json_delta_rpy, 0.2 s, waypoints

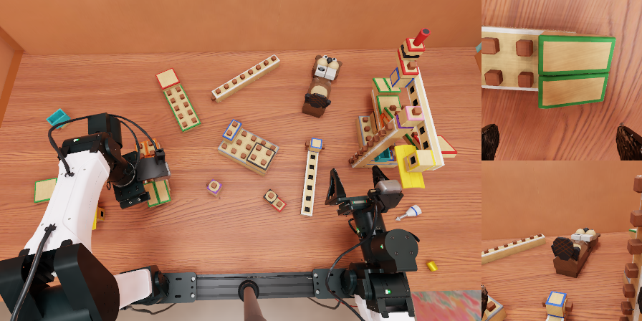R 242 -233 189, 100 8 -4, 8 -99 -10, 96. L 251 294 94, 0 -2 -100, -94 -33 0, 82. Camera 60 34 796, 34 -1 -94, -3 -100 0

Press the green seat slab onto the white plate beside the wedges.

{"right": {"position": {"x": 0.0, "y": 0.1, "z": 0.1}, "rotation": {"roll": 0.1, "pitch": 0.0, "yaw": 0.0}}, "left": {"position": {"x": 34.0, "y": 58.2, "z": 8.2}, "rotation": {"roll": 0.1, "pitch": 0.6, "yaw": 19.8}, "grip": 0.87}}
